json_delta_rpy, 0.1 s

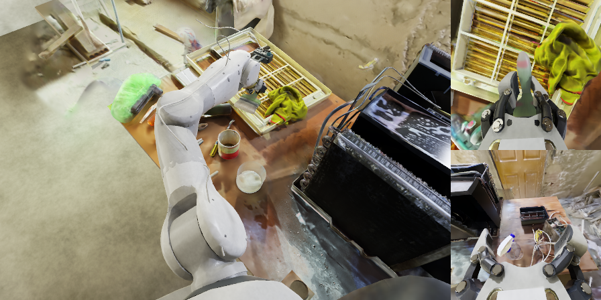R 457 -349 401, 93 26 -27, 26 -96 -1, 126. L 387 795 81, 48 33 -81, 56 -83 0, 23. Camera -22 79 865, 20 52 -83, 93 -36 0

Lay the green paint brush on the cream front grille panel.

{"left": {"position": {"x": 8.5, "y": 6.9, "z": -7.9}, "rotation": {"roll": 0.8, "pitch": -0.6, "yaw": 0.7}, "grip": 0.00}}
